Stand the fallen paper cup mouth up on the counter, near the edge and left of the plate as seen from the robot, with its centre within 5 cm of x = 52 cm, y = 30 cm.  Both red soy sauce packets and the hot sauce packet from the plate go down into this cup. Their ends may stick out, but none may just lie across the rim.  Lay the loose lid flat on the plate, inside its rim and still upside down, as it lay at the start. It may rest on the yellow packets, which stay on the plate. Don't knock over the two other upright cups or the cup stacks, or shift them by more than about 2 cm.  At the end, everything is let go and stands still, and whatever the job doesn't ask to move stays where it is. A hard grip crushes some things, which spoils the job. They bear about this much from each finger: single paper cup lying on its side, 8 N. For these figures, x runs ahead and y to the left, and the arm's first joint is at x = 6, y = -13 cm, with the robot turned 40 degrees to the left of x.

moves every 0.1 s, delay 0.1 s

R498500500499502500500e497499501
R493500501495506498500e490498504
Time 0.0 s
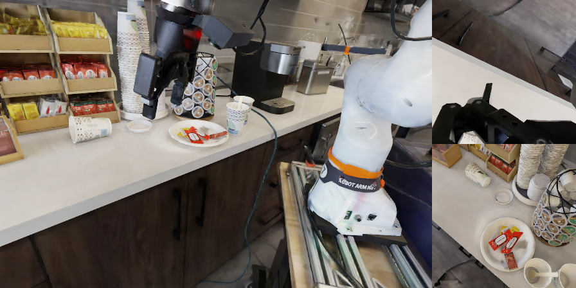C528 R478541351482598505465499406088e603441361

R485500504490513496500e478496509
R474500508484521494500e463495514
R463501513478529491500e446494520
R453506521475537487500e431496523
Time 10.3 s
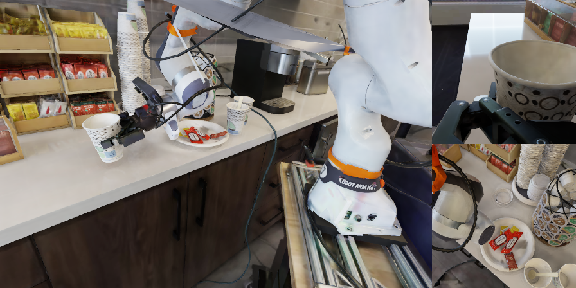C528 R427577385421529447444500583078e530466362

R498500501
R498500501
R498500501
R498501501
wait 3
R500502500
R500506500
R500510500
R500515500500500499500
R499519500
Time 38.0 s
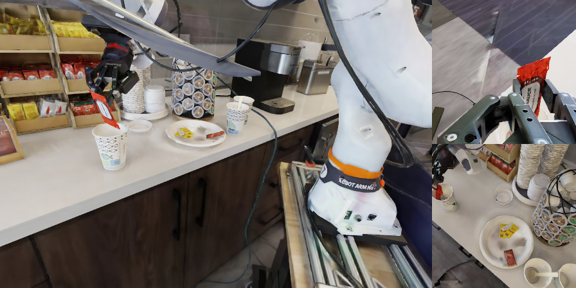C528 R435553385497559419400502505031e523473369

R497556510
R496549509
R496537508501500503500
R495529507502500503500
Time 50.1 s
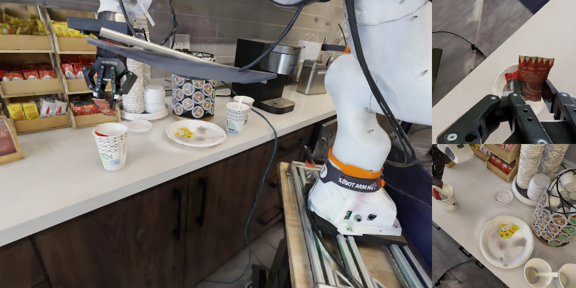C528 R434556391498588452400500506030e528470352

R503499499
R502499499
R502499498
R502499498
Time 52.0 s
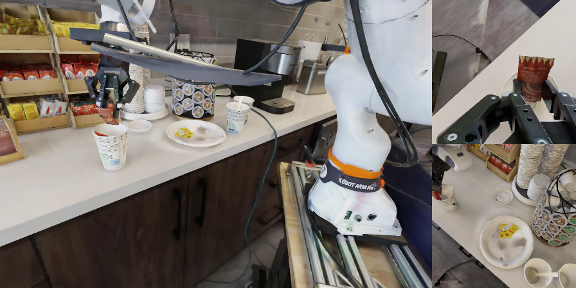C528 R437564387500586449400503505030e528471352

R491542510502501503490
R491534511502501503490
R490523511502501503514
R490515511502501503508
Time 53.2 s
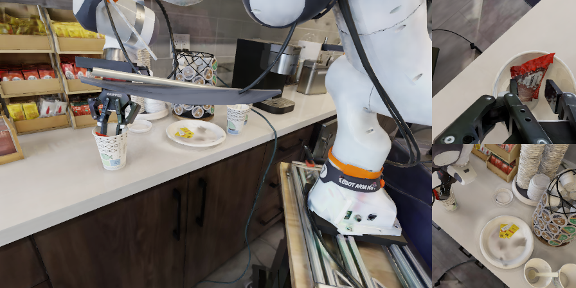C528 R435576390498587451400500506038e524476351

R498499499
R499498499
hold
hold
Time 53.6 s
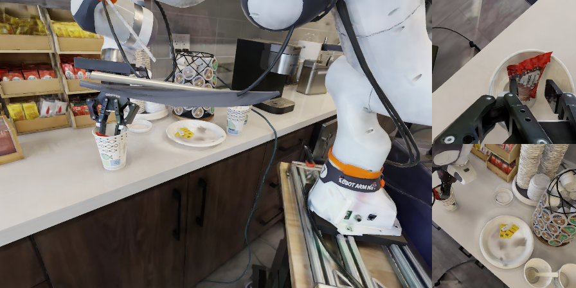C528 R434576390498587451400500505038e523477351

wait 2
R501492501
R501486503
R501469506
R503454509
R503453527506491500500
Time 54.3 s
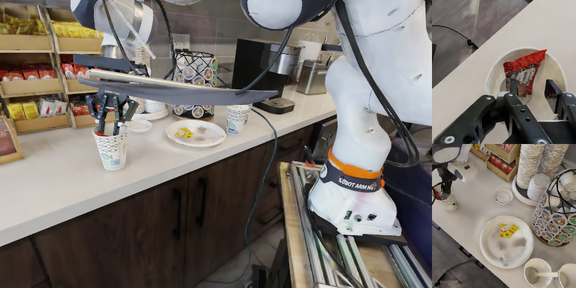C528 R433572392496588453400498505038e524476352

R504457544513483500500
R502474560519474500500
R501491568523469500500
R499511571525465497486
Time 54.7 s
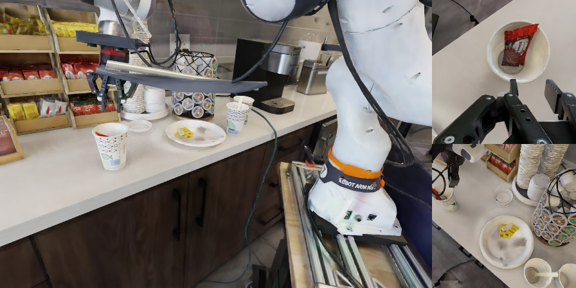C528 R432561408500594467401495485038e523476355

R496527574527463495486
R494541570527462492488
R493550566527463490500
R493550558524466489500
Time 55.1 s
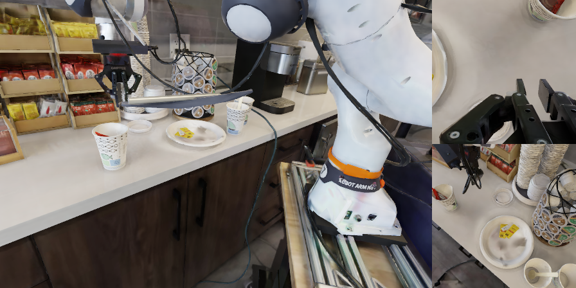C528 R432570429510599494413506451024e518484358

R494546553521469488500
R494536544517473489500
R494527538515477490500
R495517529511482492500
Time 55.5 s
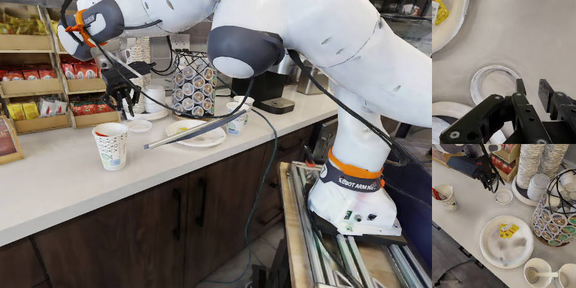C528 R431584442519597516431524432024e513496359

R495511522509486494500
R496504514505491496500
R497499509504494497500
R497496506502496498500
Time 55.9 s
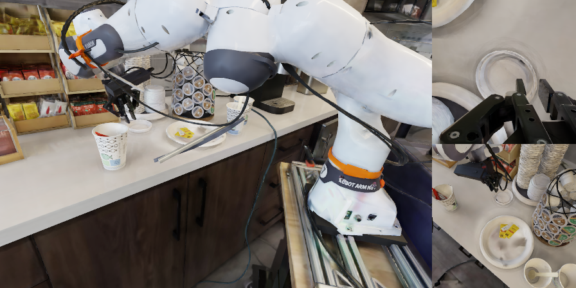C528 R430587447521595523438531428024e511502360

R498495505502497498500
R498495504502498498500
R499496503502498498500
R500498502
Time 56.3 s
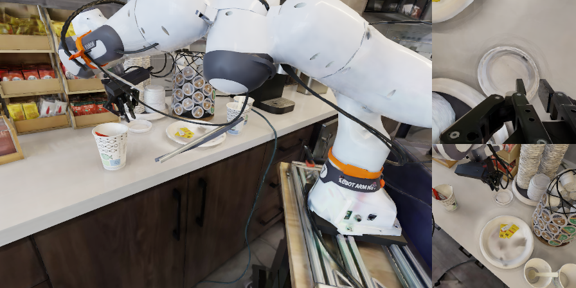C528 R429586448521595525440532427024e511502361

R500499500
hold
hold
hold
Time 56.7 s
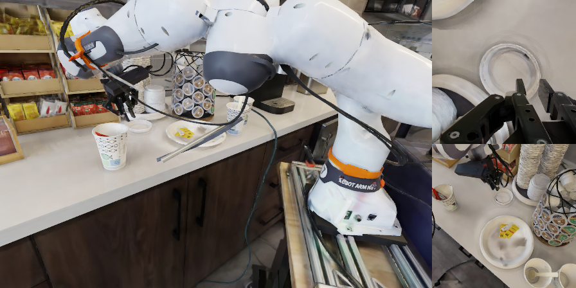C528 R429586448521594526441534427024e511502361

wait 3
R499506500
R497513502
R497519502
R498523502
R497524502
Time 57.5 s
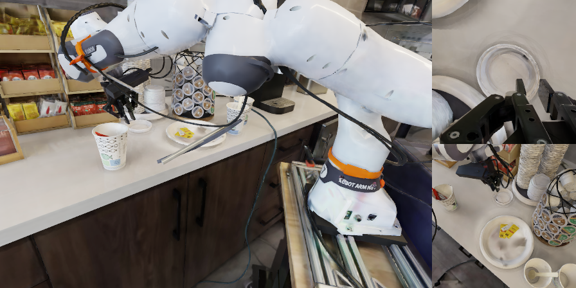C528 R429590448523594525441534426024e510504362

R496523501
R494519501
R493516501501501504500
R492512501501502504500
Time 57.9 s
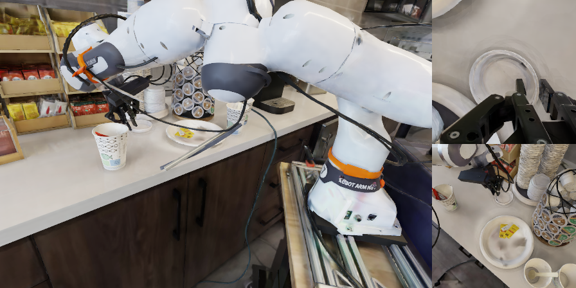C528 R430596448525594525443535426024e510507363

R493510501501502504500
R493507501501502504476
R493505502501502504476
R493505502501502504479
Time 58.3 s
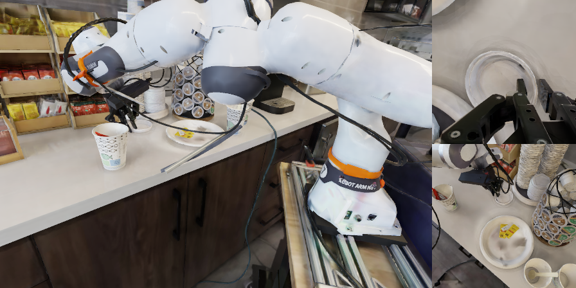C528 R430597448525594525443535426012e509508363

R492504502501502504488
R492504501501502505500
R493504501501502504500
R494505500500502504500
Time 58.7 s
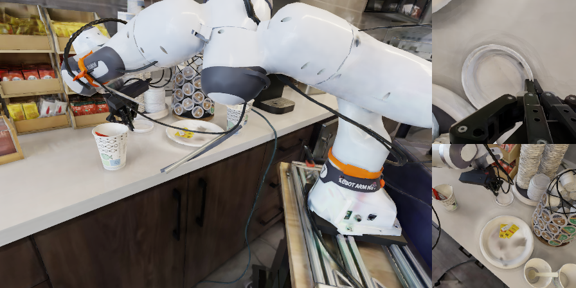C528 R429597449523594525442534426003e509508363

R497505500500502503497
R498505499
R499505499
R500505499
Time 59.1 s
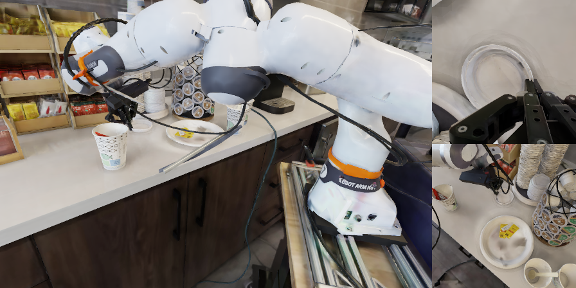C528 R428597449521594525440533427003e509508363

R501499498
R501492498
R504475498
R506458498
R528453494
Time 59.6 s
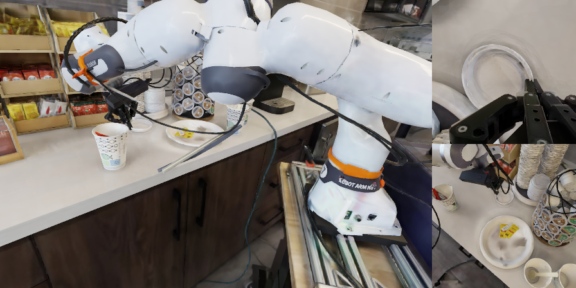C528 R427593450520594527439533428003e510505361

R550454488
R574466482497499497498
R587478478497498497498
R595488477497498498498
